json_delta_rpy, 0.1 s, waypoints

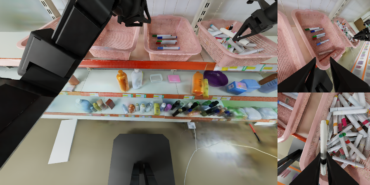R 609 -393 128, 28 16 -95, 42 -91 -3, 14. L 630 6 177, 44 -66 -62, -48 -75 45, 38. Base. Camera 218 26 338, 50 0 -87, 1 -100 0

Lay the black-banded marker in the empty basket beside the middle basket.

{"right": {"position": {"x": -0.5, "y": 2.8, "z": 0.9}, "rotation": {"roll": 0.4, "pitch": -0.1, "yaw": -0.1}, "grip": 0.00}, "left": {"rotation": {"roll": -0.1, "pitch": 0.3, "yaw": 0.2}}}
